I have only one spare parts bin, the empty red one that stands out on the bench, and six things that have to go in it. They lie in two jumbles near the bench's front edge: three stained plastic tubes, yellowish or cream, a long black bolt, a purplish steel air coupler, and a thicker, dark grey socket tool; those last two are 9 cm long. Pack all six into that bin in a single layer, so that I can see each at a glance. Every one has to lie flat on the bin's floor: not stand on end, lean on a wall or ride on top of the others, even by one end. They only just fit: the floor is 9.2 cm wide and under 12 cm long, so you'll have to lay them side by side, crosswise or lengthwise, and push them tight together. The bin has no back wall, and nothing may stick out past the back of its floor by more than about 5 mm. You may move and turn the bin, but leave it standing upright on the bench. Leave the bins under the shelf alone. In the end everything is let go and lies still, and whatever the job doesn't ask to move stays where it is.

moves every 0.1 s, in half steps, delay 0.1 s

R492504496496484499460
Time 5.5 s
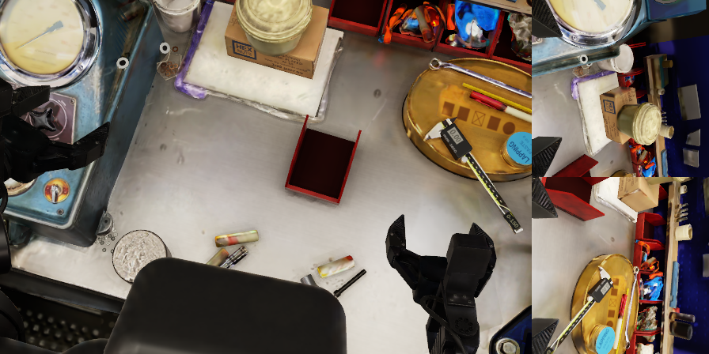C572 R571751314511556582599499487103e549703179 L441723348546559567584495446103e418711231

R485506492492468501460
R482508485487444498460e639478500
R475512481482426496460e675464517
R481518475478416486467
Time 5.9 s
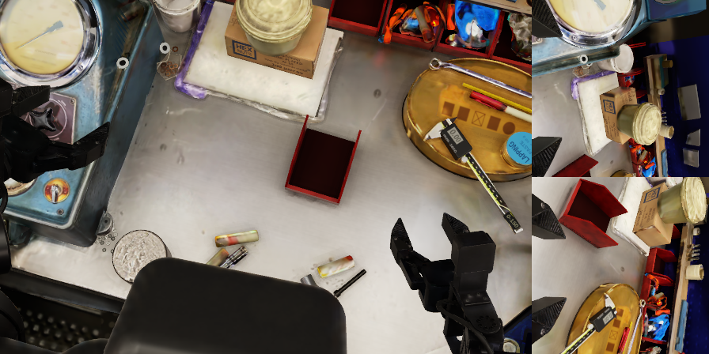C572 R564753311480564574597501525057e567699182 L441723348546559567584495446103e418711231

R475516477480414485477
R472516478482412483488
R472518480483412480500
R473518482489410479500
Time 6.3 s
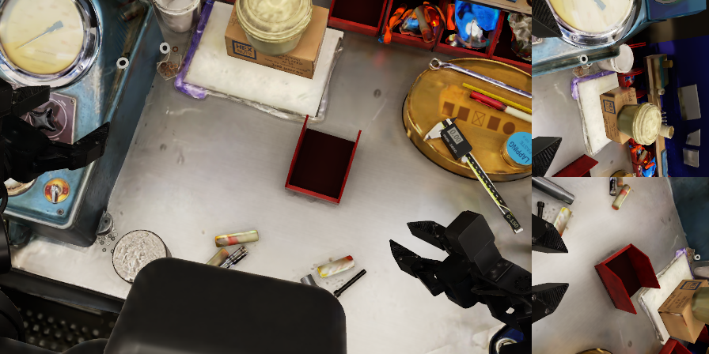C572 R557757304449576540562501578034e595690196 L441723348546559567584495446103e418711231

R473518482490410478500
R473518482494412477500
R470514487498412475500
R468512485502412476500
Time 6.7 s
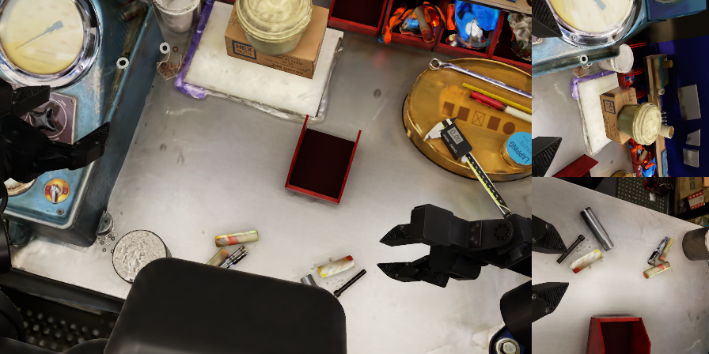C572 R551762298449586500502501600033e604687216 L441723348546559567584495446103e418711231

R465512489506412479500
R464514487510412480500
R464514487512412479500
R463514483515410482500
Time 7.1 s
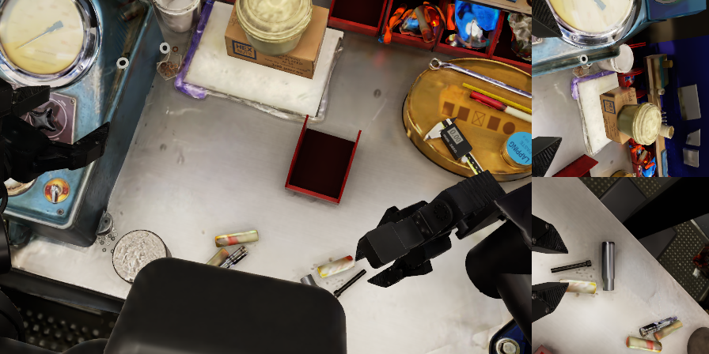C572 R544765293471593479441500581033e601690232 L441723348546559567584495446103e418711231

R463516485518410484500
R465516482519412487500e484490566
R462516481520410491500e487486563
R469516483523410492500
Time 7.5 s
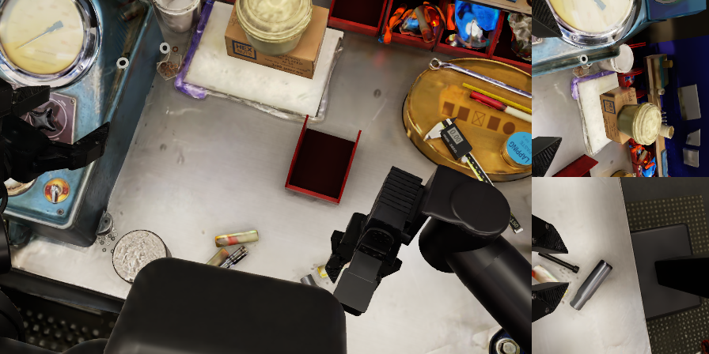C572 R537768289494598481404500528033e596691244 L441723348546559567584495446103e418711231

R462514481525410498500
R463512483522418501500
R465512482518424504500
R475508487514446504500e492494522
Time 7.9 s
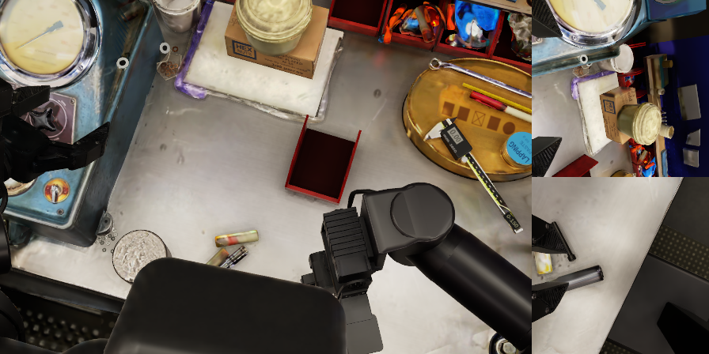C572 R530772285501600496405500469033e593690251 L441723348546559567584495446103e418711231

R482504491508464504500e496494514
R493500498504482501500
R496498499
hold
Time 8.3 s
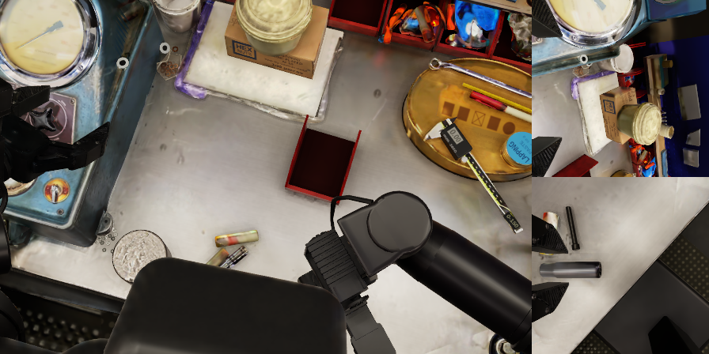C572 R528772284501600499411500455033e591690253 L441723348546559567584495446103e418711231

hold
hold
R496520501
R494542500
R496550493
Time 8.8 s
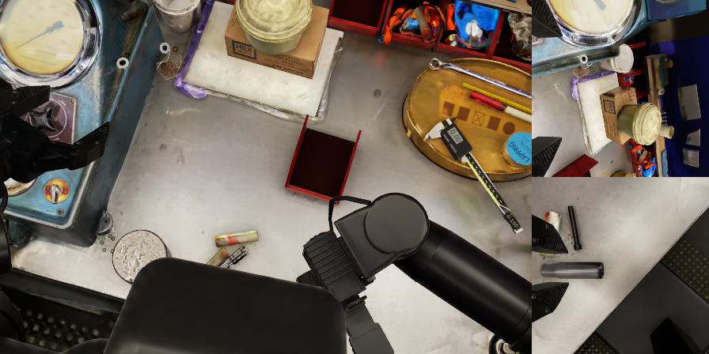C572 R528776285501600501411501455033e590691253 L441723348546559567584495446103e418711231

R497546492
R498538494
R500530494
R501526496
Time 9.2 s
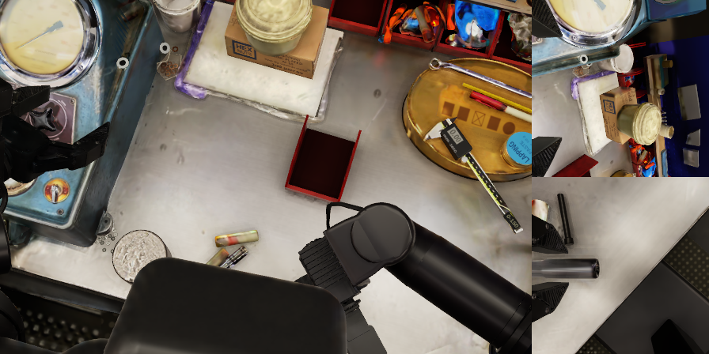C572 R527784285500600500411501455033e588694252 L441723348546559567584495446103e418711231

R501526496
R501516496
R500506494
R501502497
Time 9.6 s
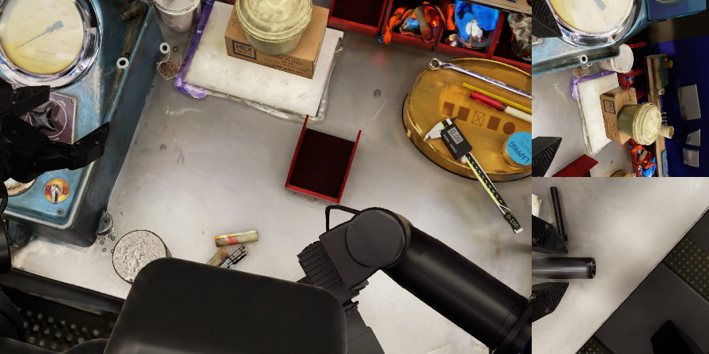C572 R527786285501600500411501455033e587694252 L441723348546559567584495446103e418711231

R501502497
R501502497
R501502497
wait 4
R500500500498500501484
R500500500498500501484
R499500503500500500488
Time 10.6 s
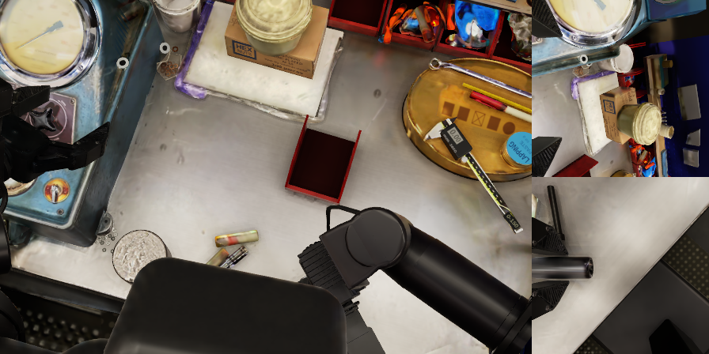C572 R528787284500600499411500455025e587694252 L441723348546559567584495446103e418711231

R499498503500500500493
R501498502500500500493
R501500502500500500493
R501480502500502500490
R501460504
R499460523503522501490
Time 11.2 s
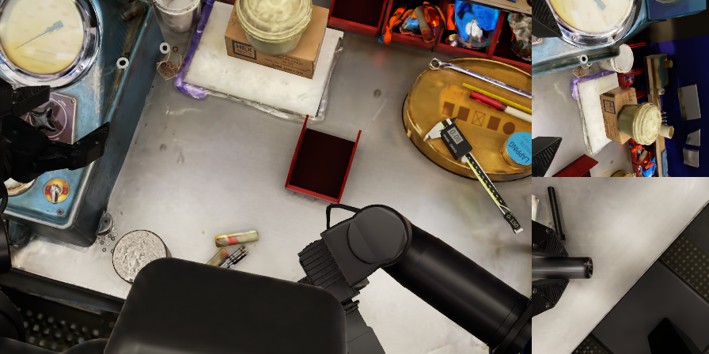C572 R527783284501600498411500455025e588694252 L441723348546559567584495446103e418711231

R501470540504540501490
R503478552503560501490
R501480559503574501490
R503482566502582499490
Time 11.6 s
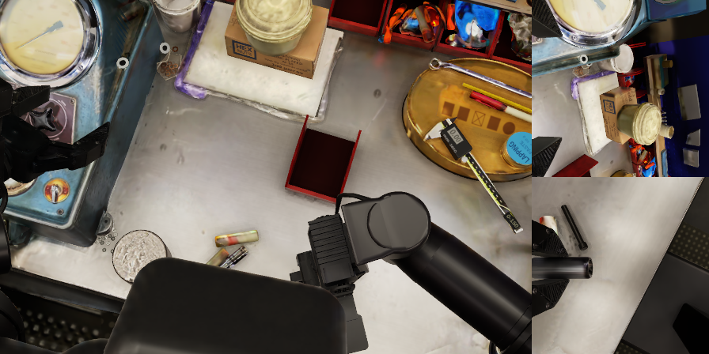C572 R528778295500600501400501495025e588694250 L441723348546559567584495446103e418711231

R503482566503584501490
R499480568503584501490
R497478566503584501490
R493478568503584501490
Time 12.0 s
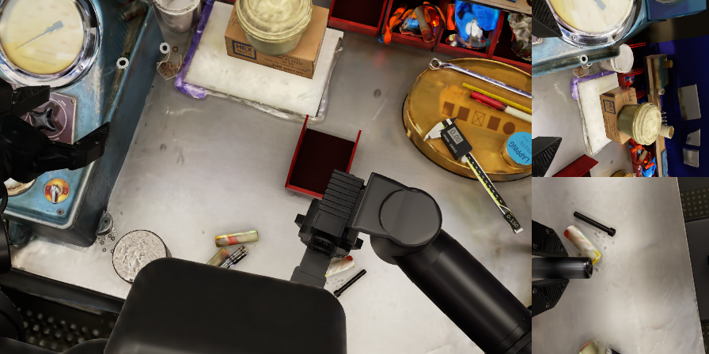C572 R530774310503600503416501554025e584699247 L441723348546559567584495446103e418711231

R495478567502584499490
R495480567502584499490e448516526
R495480567502584499490e446506539
R501478573501582497490
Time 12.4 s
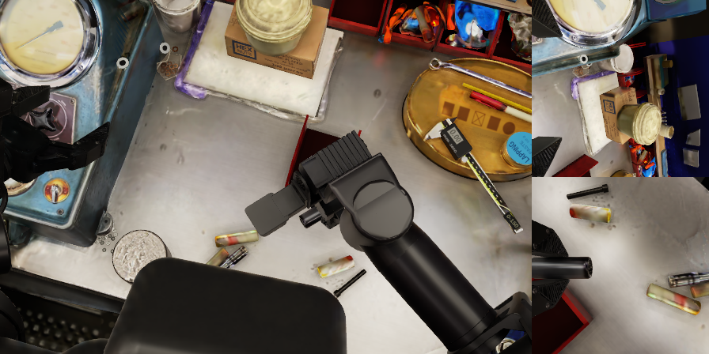C572 R530770324506600501463501593025e572703251 L441723348546559567584495446103e418711231

R498478575501582497490
R498480568501576497490
R495482561500568500490e444468572
R498488543500546500490e470464561
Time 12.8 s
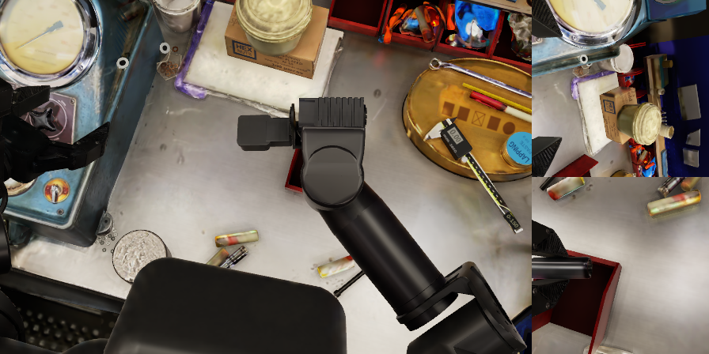C572 R529767336506600497518502598025e560701261 L441723348546559567584495446103e418711231

R506488536503528495490
R499496517501514497490
R498498507
hold
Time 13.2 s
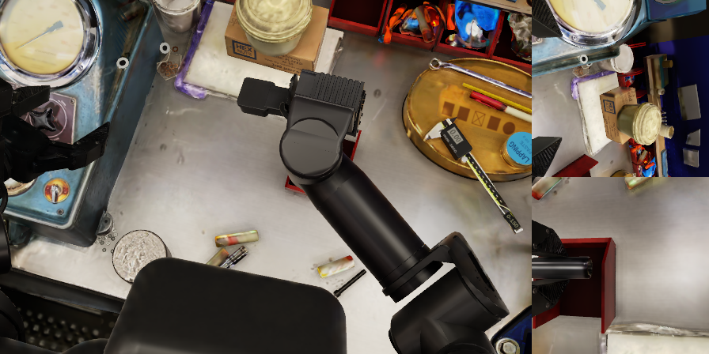C572 R530765340508600497530501595025e555698268 L441723348546559567584495446103e418711231

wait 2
R499506504
R496512506
R494516502
R497516499e510488511
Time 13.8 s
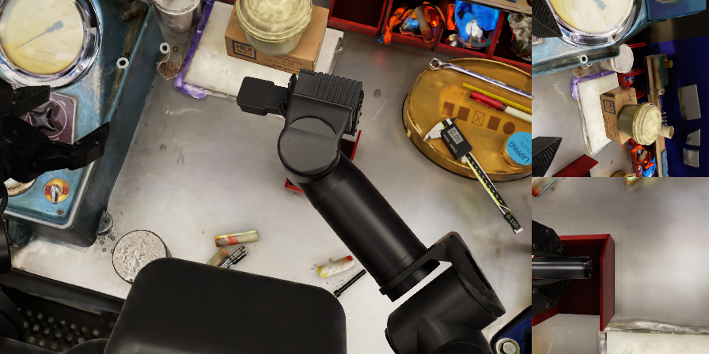C572 R529767342508600498531499595025e555697269 L441723348546559567584495446103e418711231

R491512499e512484517
R494500508
R490500508503500503490
R492504501503502508490
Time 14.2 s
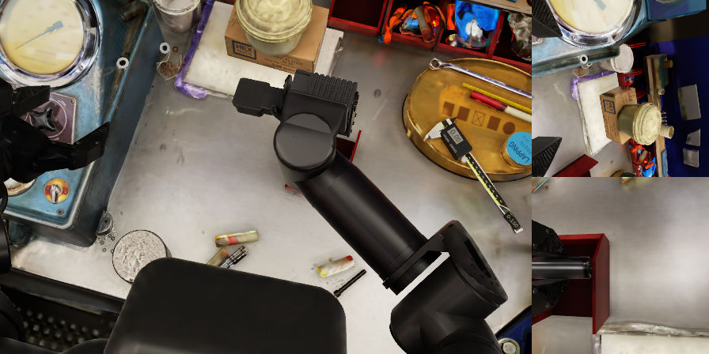C572 R528768342507600498531500595025e556696270 L441723348546559567584495446103e418711231

R497508497502500512490e529496499
R497510497503500514490e537494498
R505502503
hold
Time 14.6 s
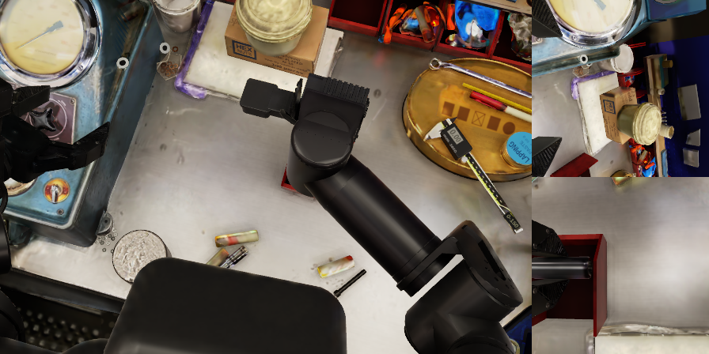C572 R527770342500600500532500595025e560695270 L441723348546559567584495446103e418711231

hold
hold
R498502501
R496504501
R497514497
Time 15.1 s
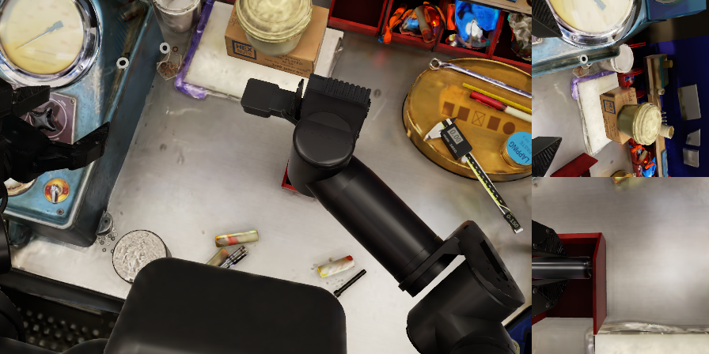C572 R527770342500600500532500595025e560695270 L441723348546559567584495446103e418711231

R496522495e504496505
R497518492e506494504
R504504501
R503498503
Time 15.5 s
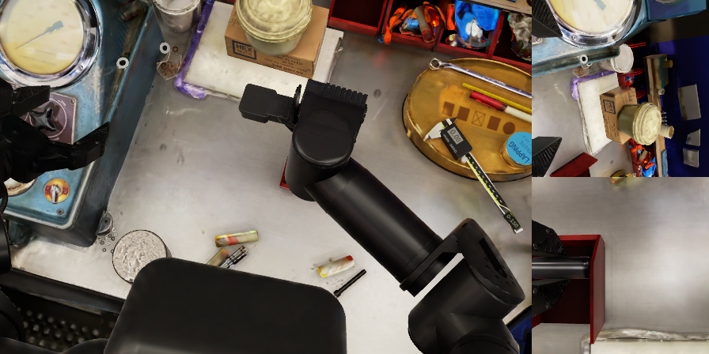C572 R526773341499600500531500595025e560695270 L441723348546559567584495446103e418711231

hold
hold
R501524496
R499548490
R496556482
